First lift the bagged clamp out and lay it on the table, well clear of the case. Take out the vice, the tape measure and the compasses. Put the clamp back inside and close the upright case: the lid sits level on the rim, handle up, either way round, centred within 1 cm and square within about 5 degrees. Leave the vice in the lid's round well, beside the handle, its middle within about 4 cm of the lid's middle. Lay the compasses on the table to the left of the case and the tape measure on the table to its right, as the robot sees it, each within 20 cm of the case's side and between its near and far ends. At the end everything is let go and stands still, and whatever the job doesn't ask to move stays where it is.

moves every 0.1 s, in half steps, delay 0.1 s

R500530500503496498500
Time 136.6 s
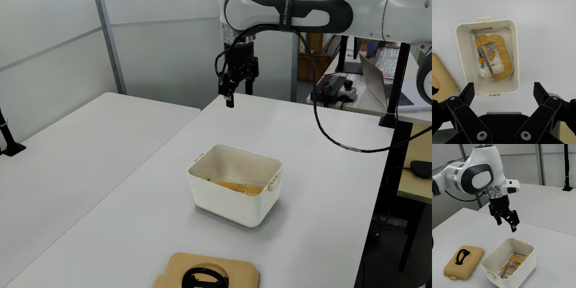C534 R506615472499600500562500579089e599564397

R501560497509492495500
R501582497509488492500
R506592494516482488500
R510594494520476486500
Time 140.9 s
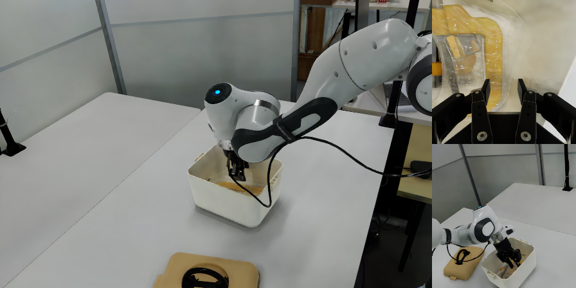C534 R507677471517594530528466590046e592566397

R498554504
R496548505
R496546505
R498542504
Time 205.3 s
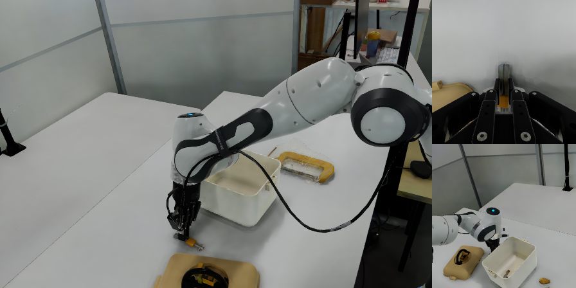C534 R460694426485595472548531582015e570582401

R495490496
R495490496
R497490495
R500492496
R502492496
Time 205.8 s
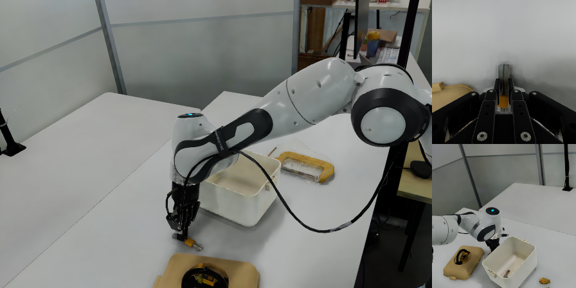C534 R459694425484595472548532582015e570582401

R504492500
R506494499
R506494499
R504494500
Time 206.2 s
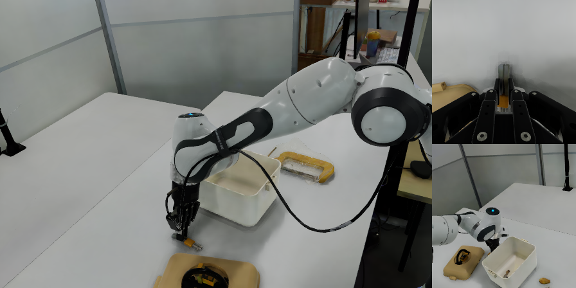C534 R459694425484595472548533581015e571582401

R503496498
hold
hold
hold
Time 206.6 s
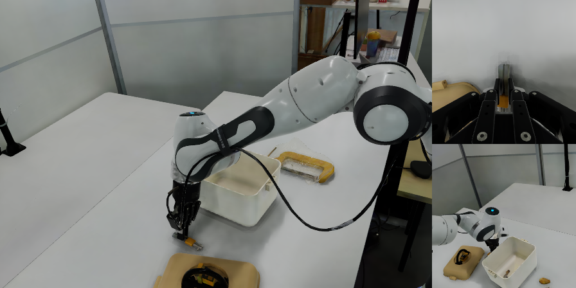C534 R460693425483594472548533581015e571581401

hold
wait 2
R498500501500500500514
R498500501500500500511
R498498501500500500511
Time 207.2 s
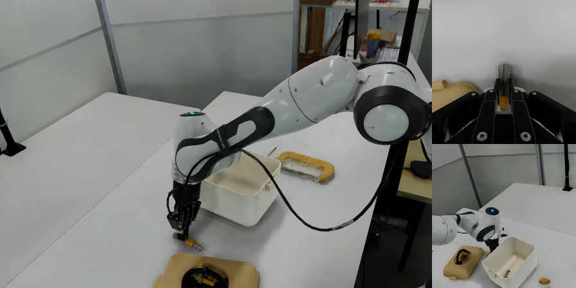C534 R460693425484595472548533581019e571581401

R498496501
R500482504
R501466506
R509428507502500499500
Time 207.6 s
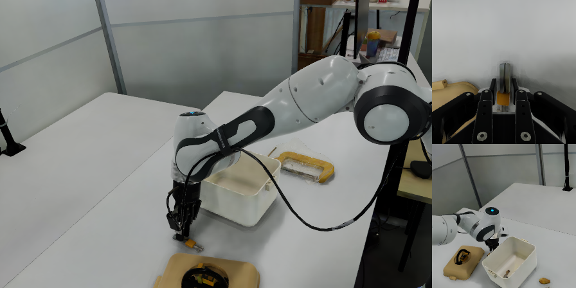C534 R460692425483594472548533581026e572581401

R518394503502500496500
R534370494507500491500
R546360487511500487500
R565366488515502482529
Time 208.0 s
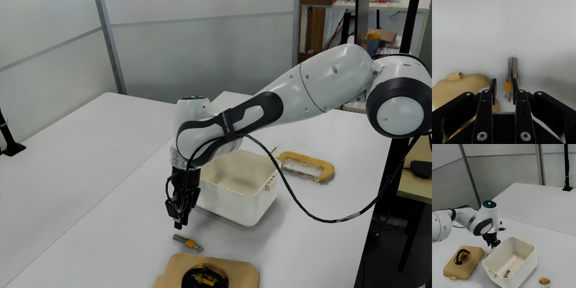C534 R461679425482594472546533582026e577576399

R578378491518504480529
R589410510518506480528
R597438531519506482515
R597462543516506484500
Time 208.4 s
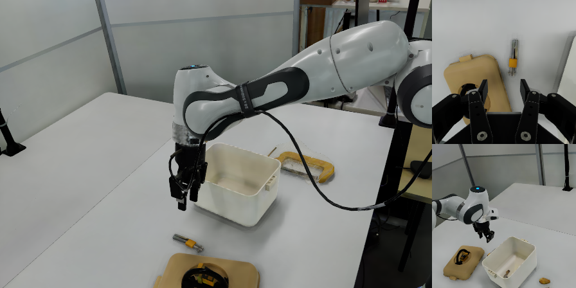C534 R469660423487597478547525584054e586569394

R597478554516506484500
R597484559516506484500
R593486559514504485500
R592488562514504485500
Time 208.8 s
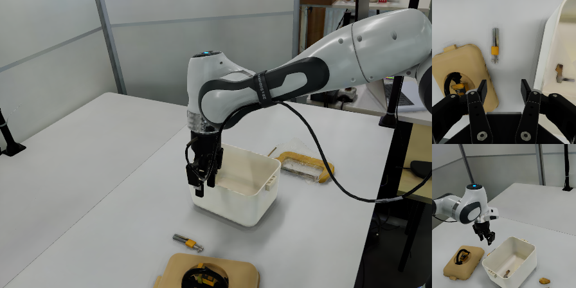C534 R481655430492598484550518585055e593565391

R592488566514504485500
R590490566514502485500
R591490567515500486500
R590492570515500486500
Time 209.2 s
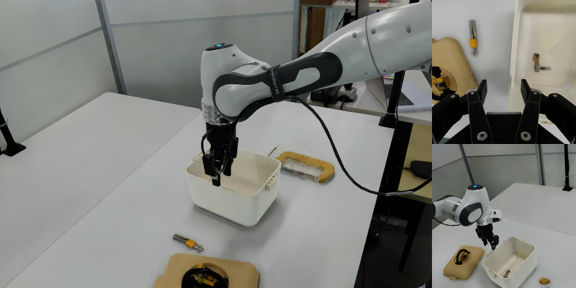C534 R492654439496599490552511585055e598562391

R588492567514500487500
R589494568512500486500
R590494570512500486500
R584494569512500486500
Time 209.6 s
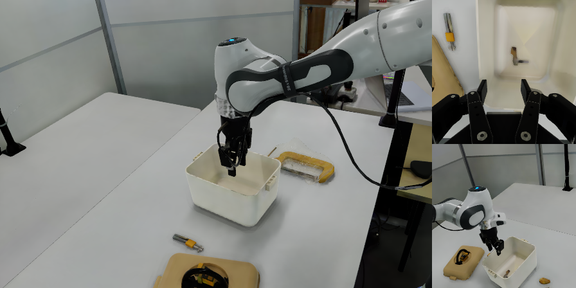C534 R503654448500600495553505585055e603561390

R584494569514500487500
R585496570515500486500
R583496570515500486500
R583496570514500487500
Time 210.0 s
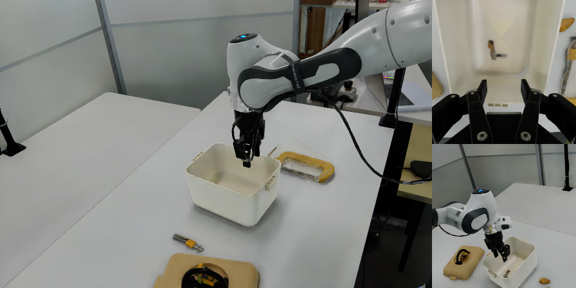C534 R513654458504600500553498585055e606560390

R582498573514500487500
R579498572514500487500
R578500575515500489500
R578502575516500488500
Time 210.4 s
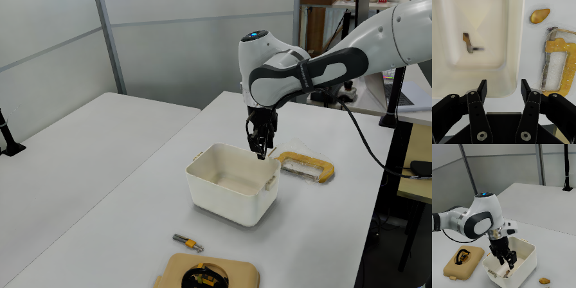C534 R524654467509600504553492584055e609560390

R574502575517500490500
R574504575517500490500
R575506577516498491500
R573508573515498489500
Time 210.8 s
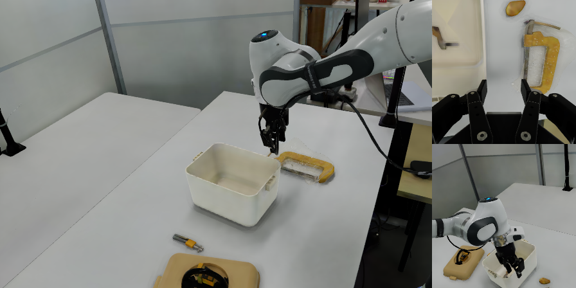C534 R535656477513599509553485583055e610559390

R574512575515498489500
R574514575516500488500
R570516572516500491500
R569526573516500491500
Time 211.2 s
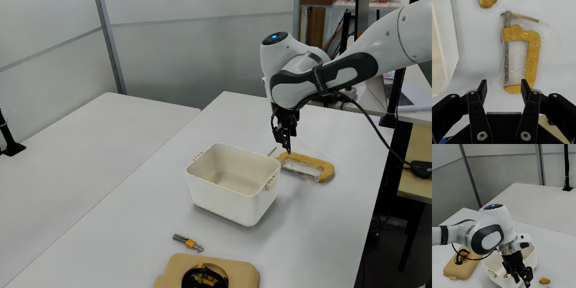C534 R545658486517597514553479582055e612559391

R566534573515498489500
R562540570515498489500
R557552569515498489500
R551560567513498490500
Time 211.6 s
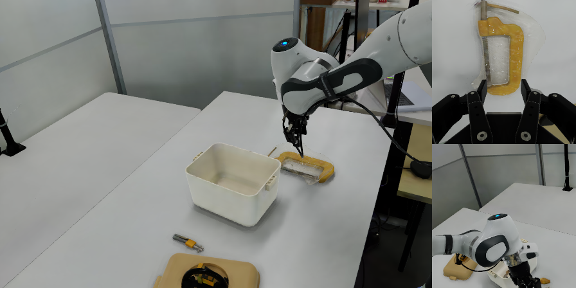C534 R555663494520596519552473581055e612560393

R546562563511500491500
R533546552509500492500
R524542544508500493500
R516536539508500493500
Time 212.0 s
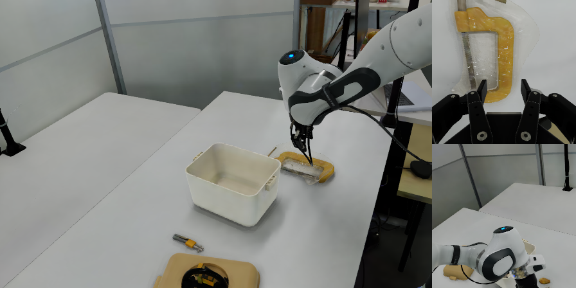C534 R561672500522595522552470580055e610561396

R514534536508500493500
R513532534506500494500
R512528532507500496500
R512522532507502496500
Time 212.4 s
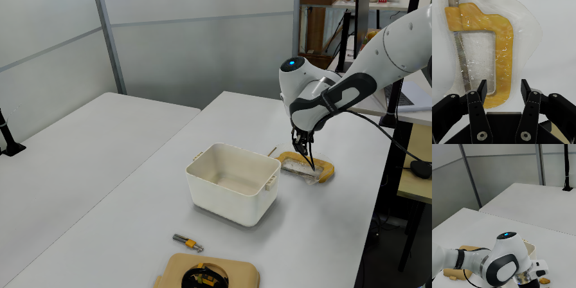C534 R563677501523595522551469580055e609562398

R511520531507500496500
R511518531507500496500
R510518529507500496500
R510516529506500494500
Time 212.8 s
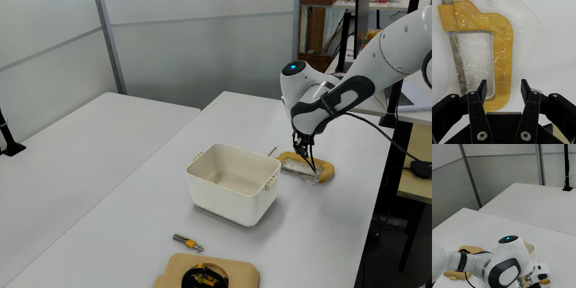C534 R564680503523595522551469580055e608562400

R509510527506500494500
R506506526506500494500
R505502525507500496500
R505500525507500496500
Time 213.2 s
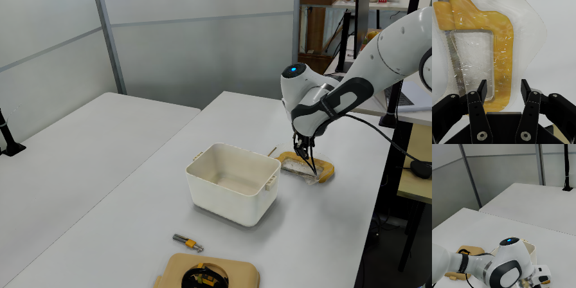C534 R564682503523595522551469580055e607563401

R505498525507502496500
R505500525507502496500
R503500521505502497500
R500500516
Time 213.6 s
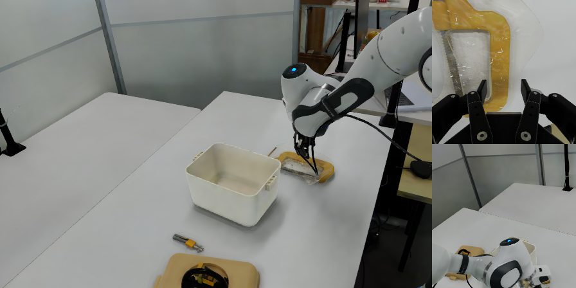C534 R565682504523594523550468580055e607563401

R495498512
R495498507
R496498505
hold
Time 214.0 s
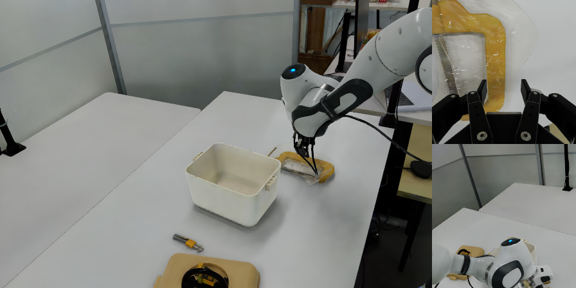C534 R565682506524594525551466579055e606563402

hold
hold
hold
hold
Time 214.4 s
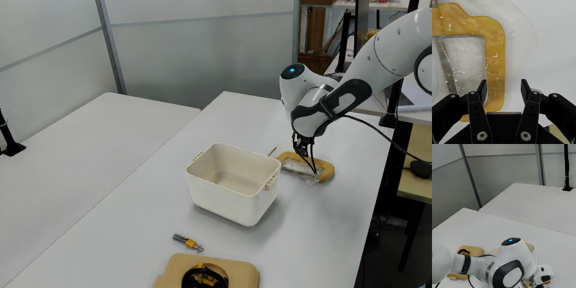C534 R565682506524594525551466579055e606563402

R502498496
R502500496
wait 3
R501512497499498498500
R497526499
R498538501
R498544501
R496542505
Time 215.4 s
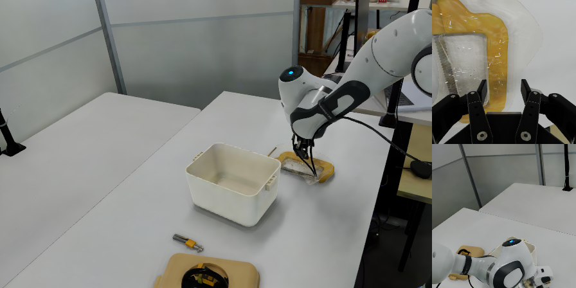C534 R565684506526594524550466580055e605564403

R496536505
R497530506
R497526506504496502500
R496526505505496504500
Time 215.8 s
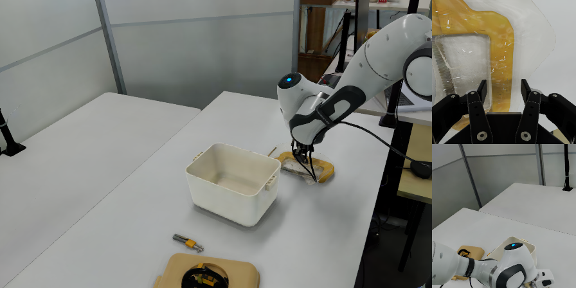C534 R565689506526594523550466580055e602565405

R498524504503496505500
R498522501
R498516501
R498512501
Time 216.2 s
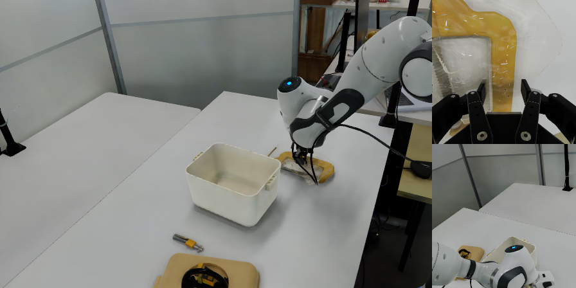C534 R565692506526594524549466580055e601566406

R498508501
R498508501
R498508501
R498508501
R500506500
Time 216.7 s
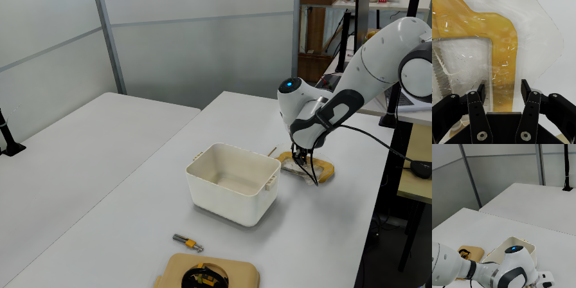C534 R565692506525594524549466580055e601566406

R502504499
hold
hold
hold
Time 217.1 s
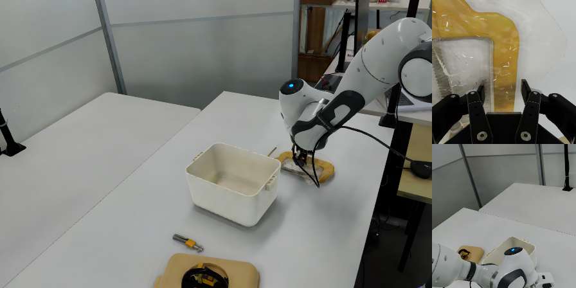C534 R565693506524594525549466580055e601566406

hold
R499498498500500500460
R499498498500500500460
R499498498500500500460
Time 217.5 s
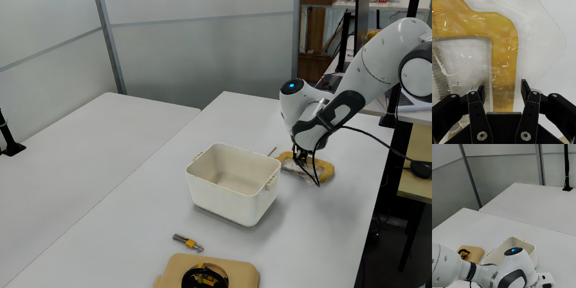C534 R565693507524594525549466580047e601566406

R499498498500500500462
R499498498500500500463
R499498498500502500463
R499498498500502500463
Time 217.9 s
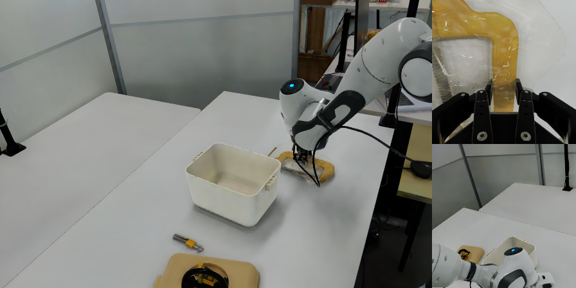C534 R565693507524594525549466580037e602566406

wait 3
R490456494
R482416490
R468380484
R455358478
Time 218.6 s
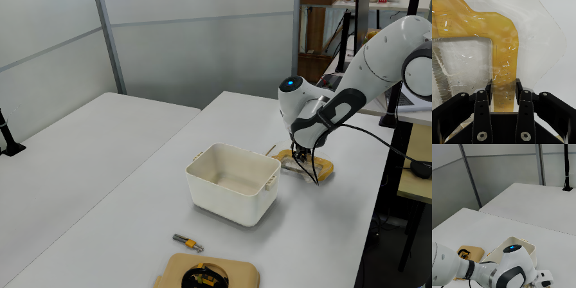C534 R563689506524594526549465580037e603565404

R442358469
R431366462
R424380457494496501490
R415388455493492500490
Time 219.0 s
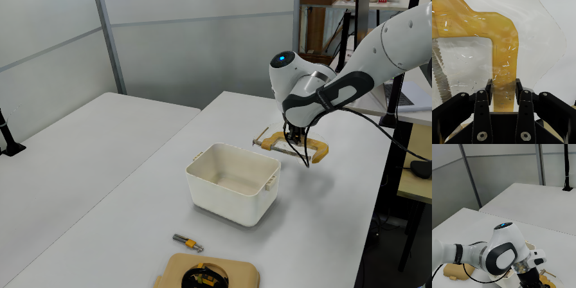C534 R556667503524593528549463579037e608561397

R408400450493488500490
R401408447493486500490
R402430444491486501490
R407450443491486501490
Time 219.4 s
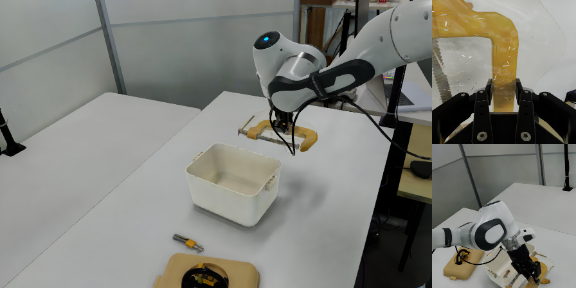C534 R543652496523592530545462581037e609560393

R416466447491488501490
R418484446490488499490
R414498444490488499490
R412506445491490501490
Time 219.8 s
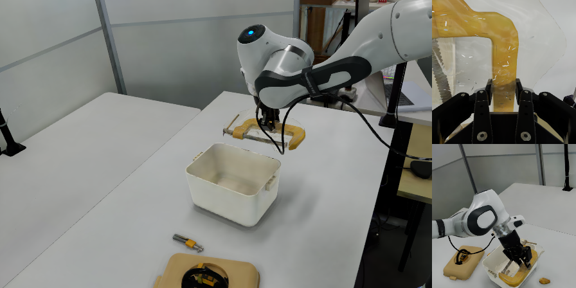C534 R531646488521593531540462584037e607560391

R409520447491490501490
R408530450490492499490
R413534454490492499490
R431530466492494498490
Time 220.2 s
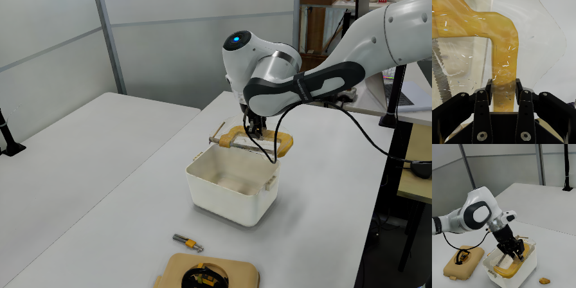C534 R520647480519593532535463586037e604561391

R442530472492496498490
R449528477493498500490
R453528479493498500490
R455526482493496500490
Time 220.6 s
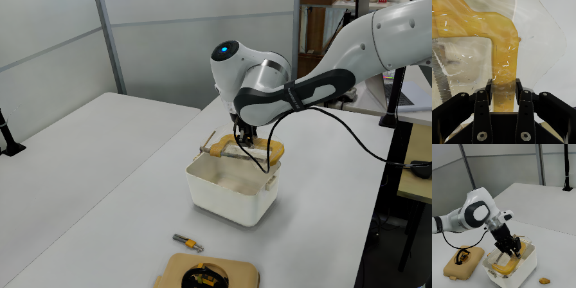C534 R514651476519593532532463587037e601562392

R456524484494496501490
R460522487494498501490
R461520488494498501490
R462518490494498501490
